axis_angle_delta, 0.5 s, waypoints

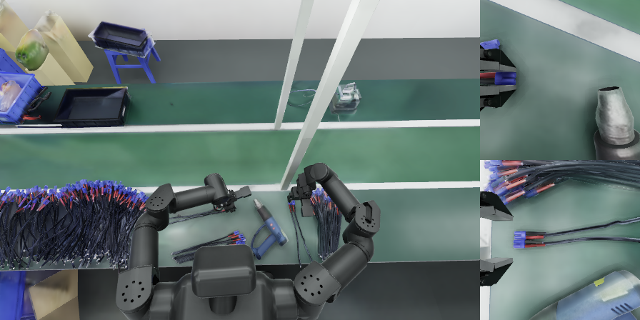R 420 -340 103, 0 0 -100, -2 100 0, 50. L 414 -11 20, 6 -16 -99, -94 -35 0, 18. Camera 29 -38 1274, 47 -2 -88, -3 -100 1

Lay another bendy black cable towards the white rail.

right position: 0.0 0.0 0.0; gripper: 5.1
left position: -0.1 -0.1 -0.1; rotation: -0.50 -0.41 -0.76 0.6; gripper: 3.0
